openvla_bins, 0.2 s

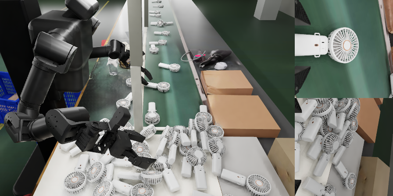R 18 199 811, 77 31 56, 35 54 -77, 108. L 13 -115 1555, 65 73 18, -37 52 -77, 73. Camera 804, 0 -83 -56

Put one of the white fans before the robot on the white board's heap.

128 128 128 128 128 128 255 129 132 131 128 128 128 170
